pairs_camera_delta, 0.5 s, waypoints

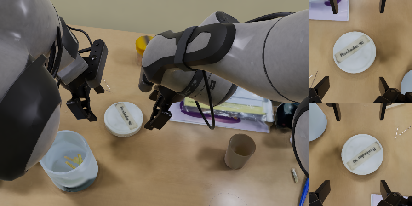R -13 27 956, -45 51 73, 11 -78 61, 88. L -149 8 968, 35 59 72, -12 79 -60, 88. Camera 857, 6 -59 -81

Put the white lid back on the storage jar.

R: position x=-7 y=-3 z=+10 rotation rx=+1.4 ry=-1.4 rz=+0.7 | L: position x=-2 y=-2 z=+3 rotation rx=+0.3 ry=+0.1 rz=-1.2 grip=+1
